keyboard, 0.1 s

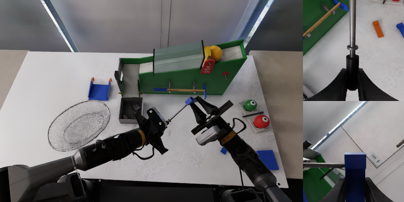R 136 539 270, -62 -15 77, 57 -76 31, 23. L 24 632 218, 57 66 48, 57 10 -82, 14. Camera 875, -2 89 46, 100 2 0

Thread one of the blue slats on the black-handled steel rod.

R> d3 r4 w1 x11 L> x14
